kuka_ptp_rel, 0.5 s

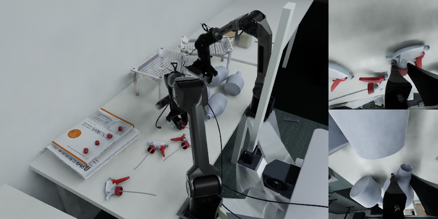R joints -3 103 -59 -17 55 -65, 292 -366 62, -8 -23 -97, 95 -33 -1, 36. L joints -47 130 -96 -10 67 -30, 251 -37 22, -18 -1 -98, -23 -97 5, 30. Camera -174 795 834, 41 -67 -62, -85 -52 0

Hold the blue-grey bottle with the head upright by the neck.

R: PTP_REL {A1 0.13, A2 -0.91, A3 -0.79, A4 0.03, A5 1.40, A6 0.10}
R: GRIP(0.0)
L: PTP_REL {A1 0.02, A2 -5.06, A3 2.82, A4 -0.09, A5 -1.19, A6 0.14}
L: GRIP(0.0)
